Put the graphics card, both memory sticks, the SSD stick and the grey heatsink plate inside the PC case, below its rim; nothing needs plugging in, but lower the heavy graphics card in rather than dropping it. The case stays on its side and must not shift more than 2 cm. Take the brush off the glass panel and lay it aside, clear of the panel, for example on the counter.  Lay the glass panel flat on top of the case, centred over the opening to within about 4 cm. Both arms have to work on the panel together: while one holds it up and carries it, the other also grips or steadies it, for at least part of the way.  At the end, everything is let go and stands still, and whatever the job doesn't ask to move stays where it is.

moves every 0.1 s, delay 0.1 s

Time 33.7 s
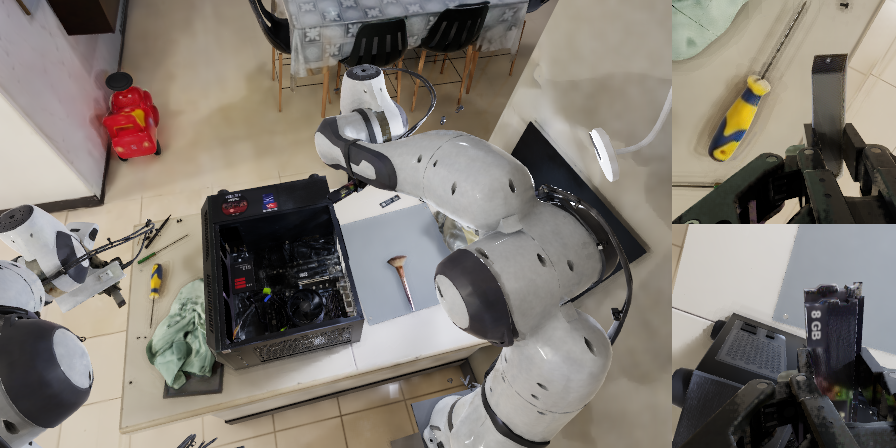C557 R510696412500600500558500419033e557599306 L355724348501600500424501435021e411595265

R493499478501503501490 L504489499500502501490
R490500473501505501490 L506489499500504500490
R486500463501505500490 L508484498500504500490
R491499475500503500490 L505488498
R494500479500503500490 L506491499500503501490
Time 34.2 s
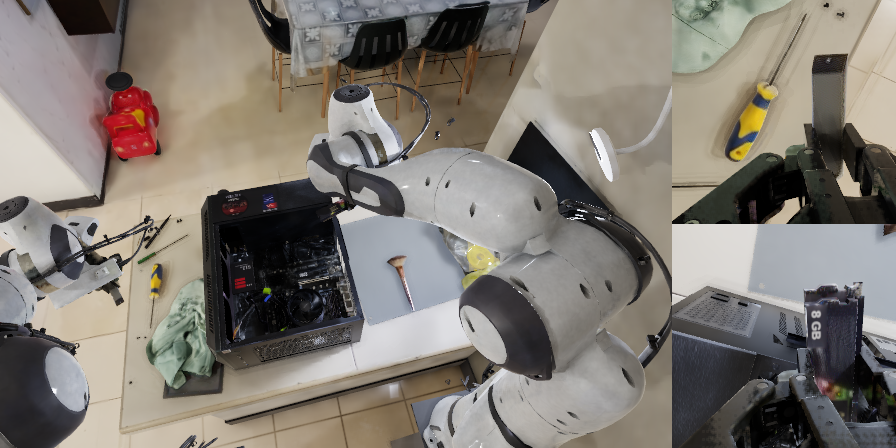C557 R505695398501600500552500415033e561594297 L358717348501600500420500439021e413593260

R492501474500505501490 L509491498500506500490
R485499463501505501490 L511487498501506500490
R492498475501503501490 L506490497501503500490
R494500479500503500490 L507493497500504500490
R491502474500505500490 L510492498499506500490
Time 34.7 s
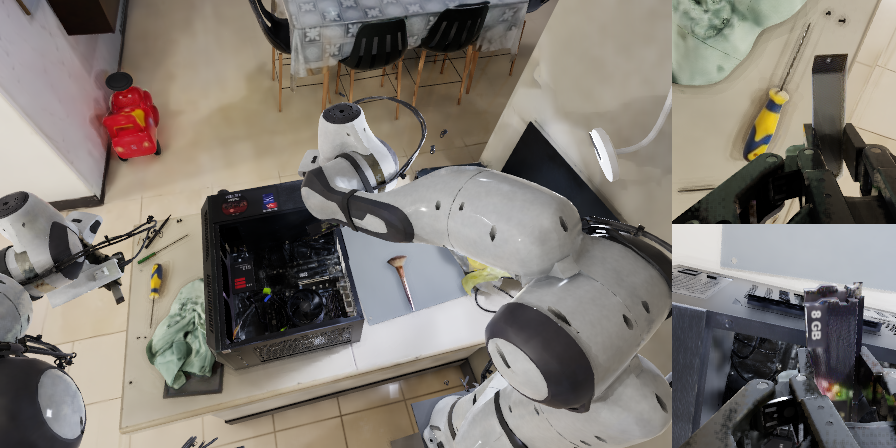C557 R501695385500600500546500411033e565592290 L362713347501600500416501446021e415592255

R485500463500505500490 L513488499500507500490
R492498475501503501490 L507491498500504500490
R494499479500503501490 L508495497500504500490
R491501474500505500490 L511495498500507501490
R485500463500505500490 L516491498501508501490
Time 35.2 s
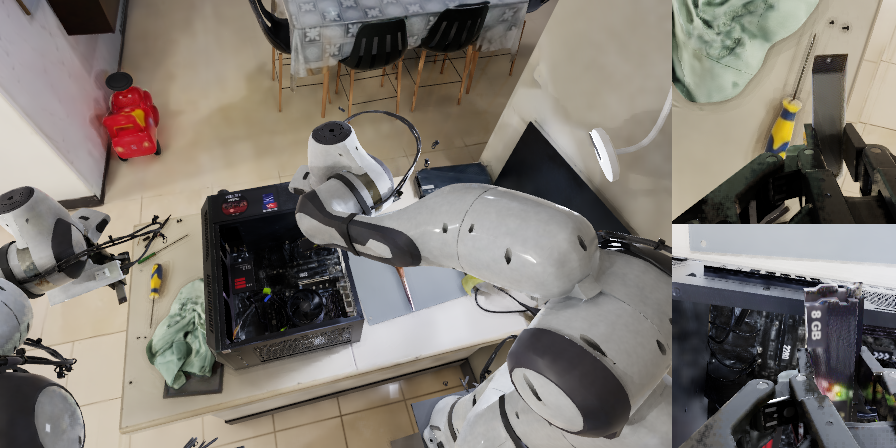C557 R496696372500600500538500408033e569591285 L367709347501600499411500455020e417591251

R492498475500503501490 L509493497501505500490
R495502479500504501490 L509494496500505500490
R491505474500505501490 L512494497500507500490
R486506466501504500490 L517491498500508500490
R489509469500504501490 L516490496500509500490
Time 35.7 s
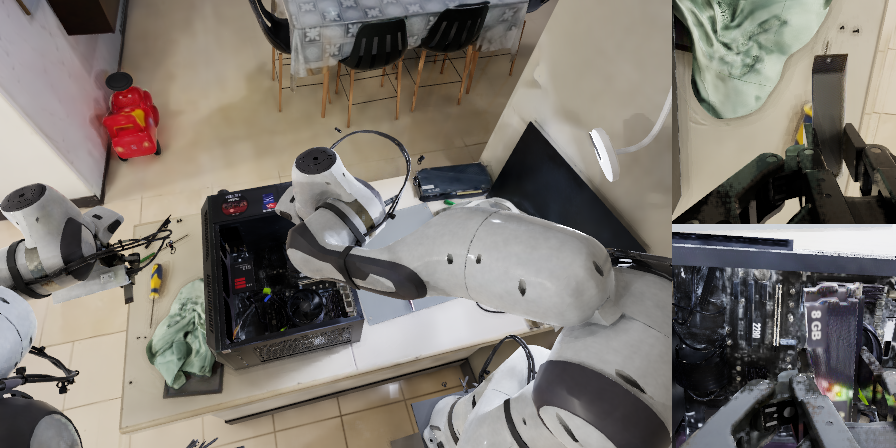C557 R490697357501600500531500405033e571590279 L374705346500600500406500467020e419590246

R492515473500505501490 L517491496500510500490
R493514480500503501490 L514493497500507500490
R493518482500502500490 L514492497500508500490
R495523485500503500490 L516491497500510501490
R495523487 L515492497500507500490
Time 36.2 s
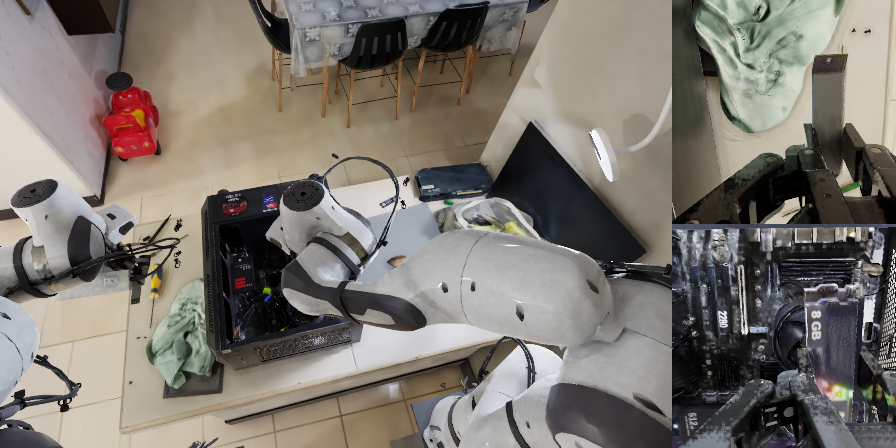C557 R486704345501600500525500403033e571590277 L383701345500600500401500484021e420590241

R495526491 L513493496500506500490
R498528495500501501490 L512493497500508500490
R498533495 L516492498501508500490
R498528497 L512492497501506500490
R499519499 L507495497500505500490
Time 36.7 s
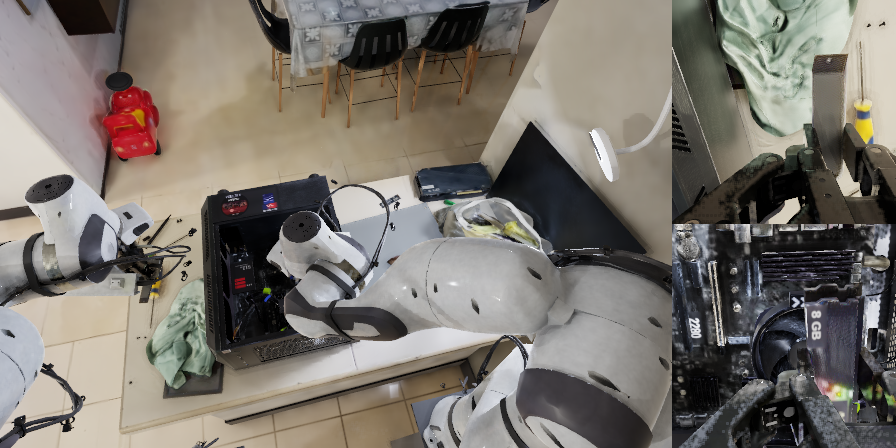C557 R485719341501600500523500403033e566591281 L390698344500600500400500496021e422590236

R500517499 L507496499500504500490
R500515500 L507496500500503500490
R500512500 L504497499500503500490
R500508500 L503497498
R501507500 L503498499500502500490
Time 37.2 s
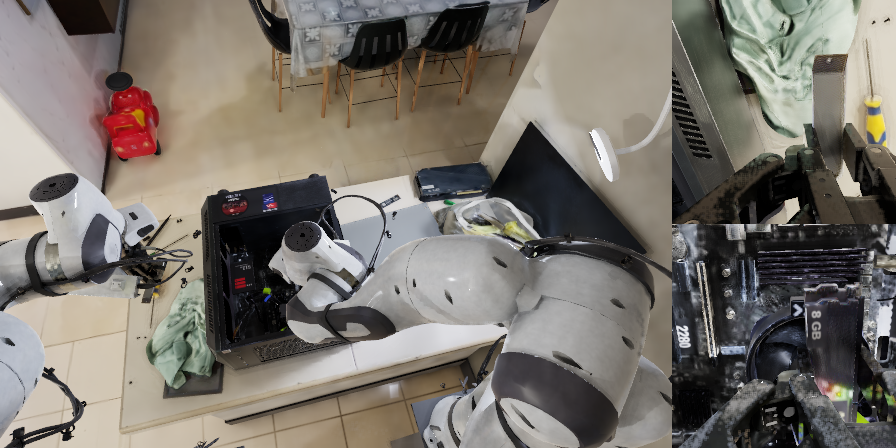C557 R484728341500600500523500403033e561592285 L394696343500600500400500504021e422590234

R501507500 L503498499
R501508500 L503498499501501500490
R500506500 L502498499
R500504500 L501498500
R500502500
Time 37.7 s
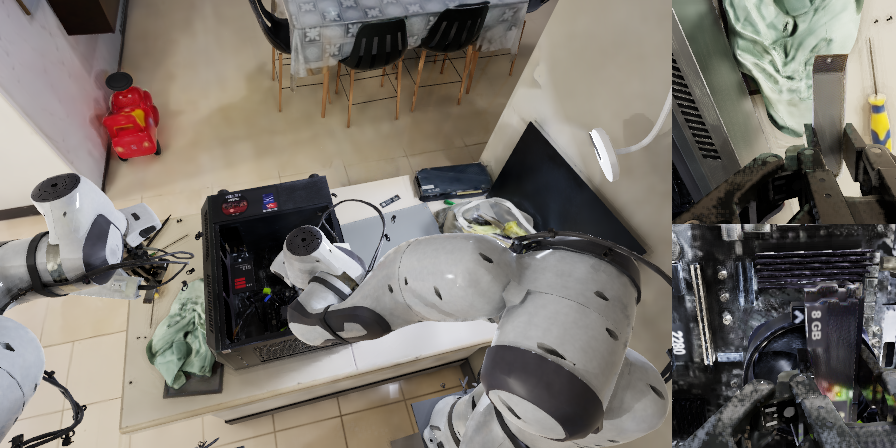C557 R484731341500600500523500403033e559593287 L395695343500600500400500506021e422590232

R500502500500501500514
R500501500500501500514
R500500500500500501514
R501499500500500501508
hold
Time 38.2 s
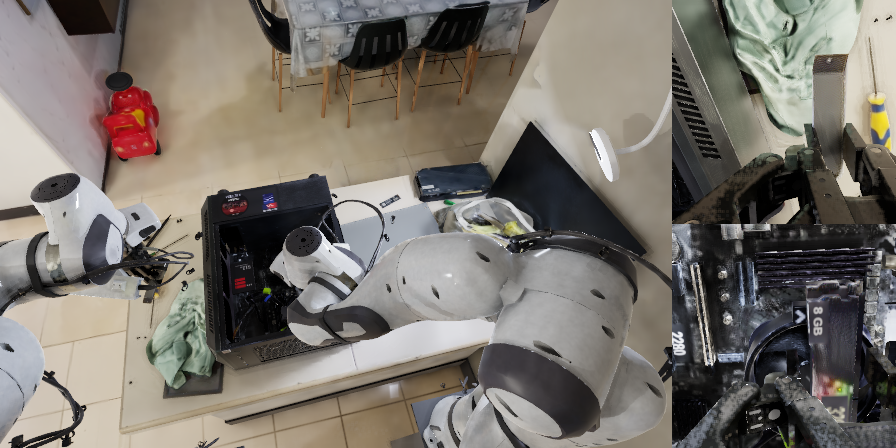C557 R484732341500600500523500403047e558593287 L395695343500600500400500506021e422590232

hold
hold
hold
hold
hold
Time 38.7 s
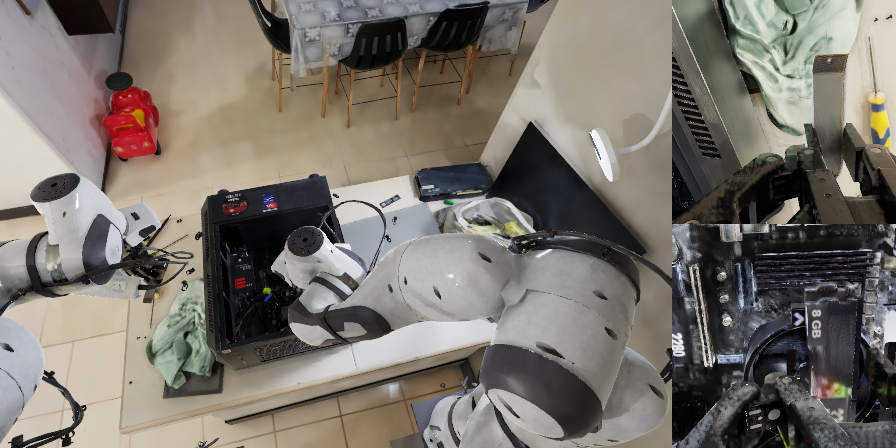C557 R485731341500600500523500403047e560592286 L395695343500600500400500506021e422590232

R500485499 L508500501500504500490
R500470500 L517501501500508500490
R500460499 L523501501500509500490
R500477499 L513500500500505500490
R501482501 L512499500500505500490
R501475503 L517500500500507500490
